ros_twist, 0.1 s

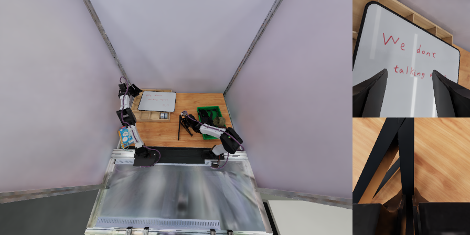R 286 -49 80, 61 47 -64, 61 -79 0, 8. L 603 425 184, 84 -28 -46, 10 -75 66, 56. Camera -166 13 953, 51 2 -86, 2 -100 -1

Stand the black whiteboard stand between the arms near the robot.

right_twist: {linear: {x: 0.000, y: 0.000, z: 0.000}, angular: {x: 0.00, y: 0.00, z: 0.00}}
right_gripper: {position: 0.000}
left_twist: {linear: {x: 0.000, y: -0.003, z: 0.003}, angular: {x: 0.00, y: 0.00, z: 0.00}}
left_gripper: {position: 0.056}
